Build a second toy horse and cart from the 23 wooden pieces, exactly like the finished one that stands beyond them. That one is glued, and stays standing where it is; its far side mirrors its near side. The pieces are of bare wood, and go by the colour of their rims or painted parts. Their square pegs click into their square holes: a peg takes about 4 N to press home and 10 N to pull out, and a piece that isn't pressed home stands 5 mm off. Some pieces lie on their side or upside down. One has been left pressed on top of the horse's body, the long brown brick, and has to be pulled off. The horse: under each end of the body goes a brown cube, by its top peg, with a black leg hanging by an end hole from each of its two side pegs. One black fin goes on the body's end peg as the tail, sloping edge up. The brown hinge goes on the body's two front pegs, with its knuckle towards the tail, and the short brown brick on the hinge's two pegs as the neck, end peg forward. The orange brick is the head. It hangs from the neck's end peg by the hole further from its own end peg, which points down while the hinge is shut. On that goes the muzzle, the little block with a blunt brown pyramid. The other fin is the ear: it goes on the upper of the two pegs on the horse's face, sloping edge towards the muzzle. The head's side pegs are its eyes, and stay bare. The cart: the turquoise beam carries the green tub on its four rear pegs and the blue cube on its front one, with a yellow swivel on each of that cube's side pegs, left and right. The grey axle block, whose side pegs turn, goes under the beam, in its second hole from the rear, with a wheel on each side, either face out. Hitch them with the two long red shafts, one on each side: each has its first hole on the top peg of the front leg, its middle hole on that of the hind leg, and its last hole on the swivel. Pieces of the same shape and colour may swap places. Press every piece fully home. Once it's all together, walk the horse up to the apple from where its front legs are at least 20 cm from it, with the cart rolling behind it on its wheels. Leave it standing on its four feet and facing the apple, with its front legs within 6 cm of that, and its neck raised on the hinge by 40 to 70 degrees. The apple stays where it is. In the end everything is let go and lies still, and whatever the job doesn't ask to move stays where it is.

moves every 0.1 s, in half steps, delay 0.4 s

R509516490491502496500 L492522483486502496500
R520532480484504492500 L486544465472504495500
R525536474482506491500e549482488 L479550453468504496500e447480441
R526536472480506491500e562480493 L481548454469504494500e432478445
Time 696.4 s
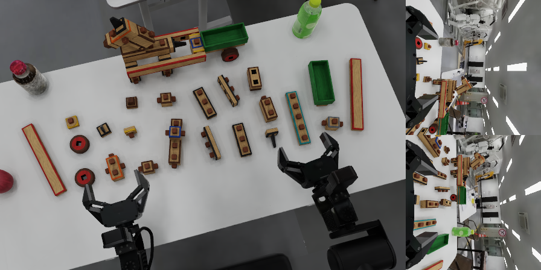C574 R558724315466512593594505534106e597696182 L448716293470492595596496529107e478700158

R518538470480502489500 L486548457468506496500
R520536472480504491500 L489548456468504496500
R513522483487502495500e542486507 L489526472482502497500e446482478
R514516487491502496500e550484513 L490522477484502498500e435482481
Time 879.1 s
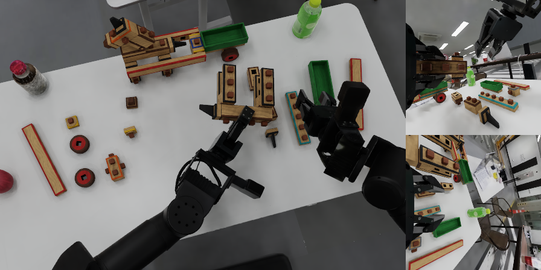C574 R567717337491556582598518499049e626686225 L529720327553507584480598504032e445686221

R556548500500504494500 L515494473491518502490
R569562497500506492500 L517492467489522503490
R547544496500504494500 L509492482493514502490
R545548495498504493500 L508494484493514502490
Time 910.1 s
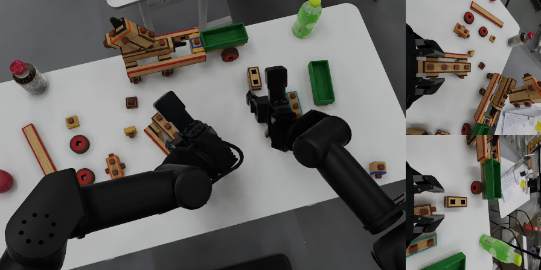C574 R541750352489570570599501515049e597690248 L487724314465586537572499569049e442644248

hold
hold
hold
R499510512
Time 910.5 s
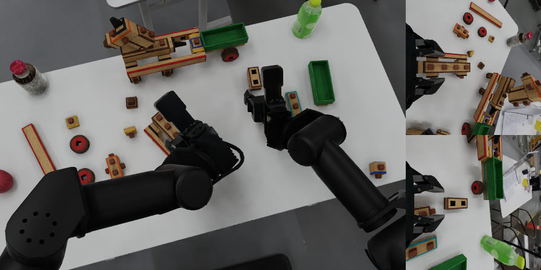C574 R540751353490571570599501513049e594690249 L487723313465586538572499569049e442643249

R499520520
R496520522
R497514520
R496510515
R499508512
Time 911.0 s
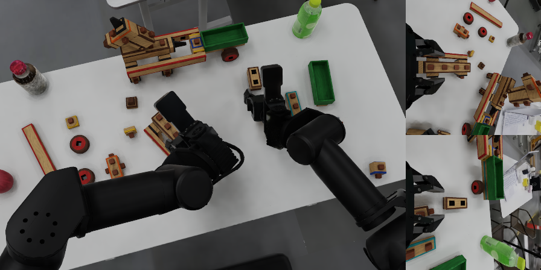C574 R540753355490571569599500513049e592689250 L487723313465586537572499569049e442642249

R497508512
R499508512
R497508512
R497506510
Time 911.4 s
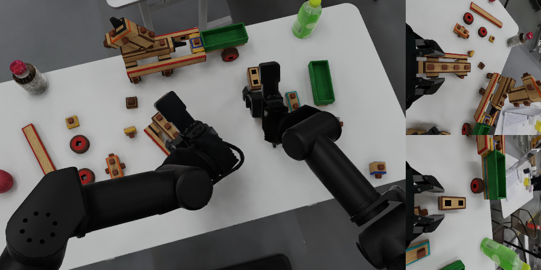C574 R539755357491571569599500513049e589688252 L487723313465586537572499569049e442642249

R498502506502500501460e504492509
R499500502502500501460e509494506
R506500502501500498463
R506500502500500500470
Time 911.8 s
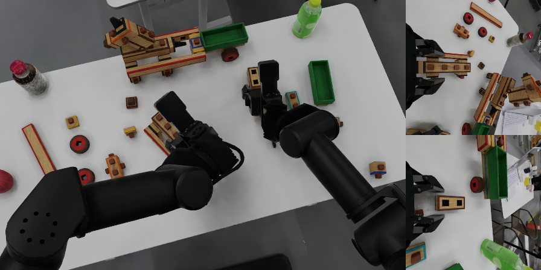C574 R539758360491571569599500513049e587687254 L487723313465586537572499569049e442642249

R503500503500500500470
R503500503500500500470
hold
hold
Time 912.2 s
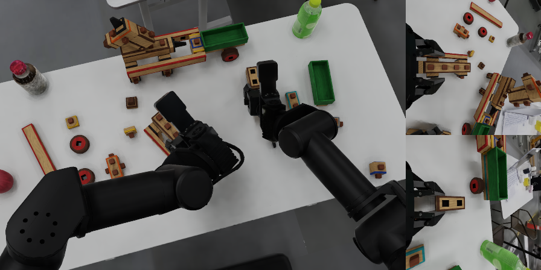C574 R538758360490571570599501514031e588686255 L487723313465586537572499569049e442642249

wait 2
R500484500 L475490492510508509500
R500466500 L448478484518518517500
R498452499 L434478477520520520500
R495450497 L434476477522520520500
R478454482496500507490 L434478475521520522500
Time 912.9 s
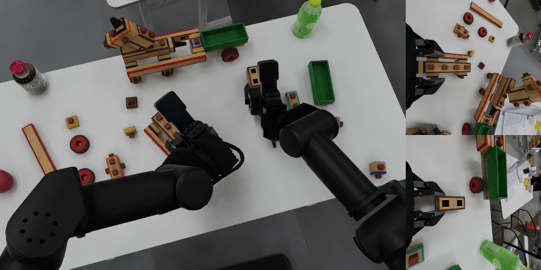C574 R539757360490571570599501514031e588686255 L486723313465585540573499568049e441642248

R461458469493500513490 L432478474521520522500e466460481
R452464463491500512490 L434478475519518522500e470460482
R448466460490498514490 L436478477519518522500
R461476473493498511490 L455488484511510513500
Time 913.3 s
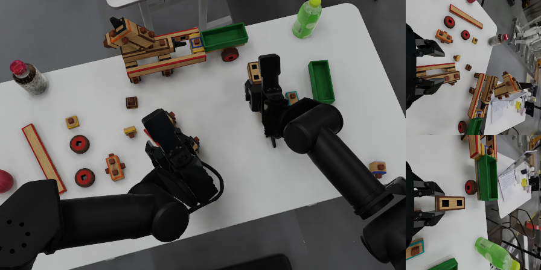C574 R538749359490571569599502513031e591686255 L475717310461572558583500556049e432637244

R465478474494500509490 L455490482511510513500
R454474463491500512490 L453478484518516517500
R460476471493498511490 L455490484511510513500
R462478472494500509490e500500500 L460492486511510513500
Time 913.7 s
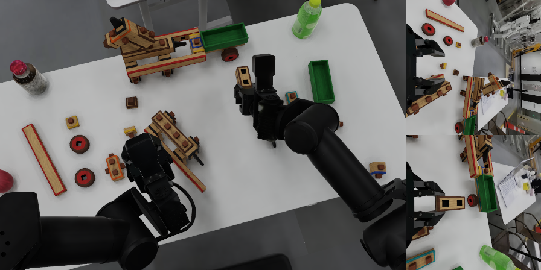C574 R528741352482575564598512513031e591687253 L462713305461556573590505544049e426631240

R455472466491500512490e498500501 L460484486519516515500e482494483
R463476476496498509490 L462494486511510513500
R463474476494500509490 L466496487511510513500
R454472463491500512490 L470488490518516517500
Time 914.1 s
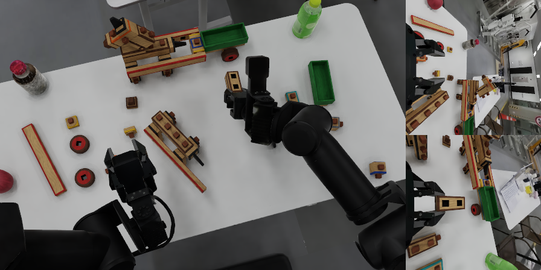C574 R521737346478577560597519512031e589688252 L456710303464545582593509536049e422629237

R460476471493498511490 L468498490513508514500e466522462
R462478470493498511490e498498501 L476502488511510513500e460530455
R456472464491500512490e497498503 L480496489517514515500
R465476474494498507490 L482500491513510512500
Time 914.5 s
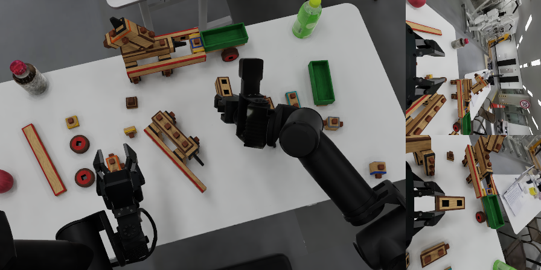C574 R512731339471579555596527511031e588689251 L449706300471529591595515525049e418629233

R463474476494498509490 L484506492513510514500e475530462
R453470467493500513490 L488504491516514517500e471538453
R460474473495500511490 L484506490512508511500
R461478469493500511490e500496506 L495506495513510512500
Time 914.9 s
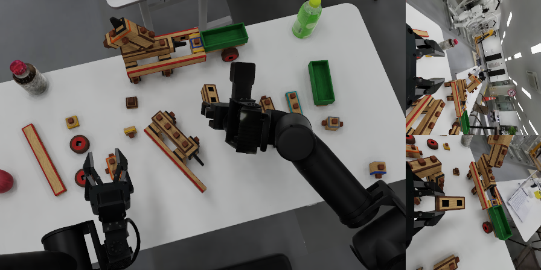C574 R505727333465580550593534510031e586690251 L446705298477518596596522519049e413634226

R456472464491500512490e499494510 L503506495518516517500
R465476474494498507490 L499510496511510513500e486534465
R463474474494498509490 L503510497512510511500e485540461
R453468465491500512490 L505508495519514513500
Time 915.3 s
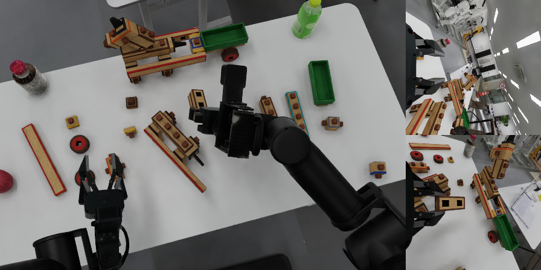C574 R497723327460579546591541508031e583690250 L445705297484507599595529513049e409639221

R461474473493500511490e497494510 L505512497513510512500
R460476471493498511490e503490513 L507514496513510514500e501534482
R459472469494498509490 L517512496518516517500e502542478
R464474472496498509490 L503514497512508511500
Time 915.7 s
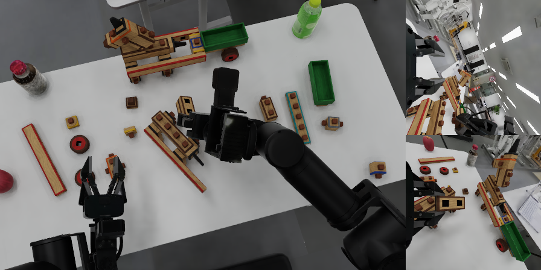C574 R490718321455579541588547506031e582690251 L447706296495494600592537507049e408645217

R461474469493500511490 L507514498512510511500
R454472463491500512490e493492511 L517512496518516517500
R459476469493498511490e505486520 L509512498513512512500e505534481
R467476475496498507490 L509512498512512511500e503536474
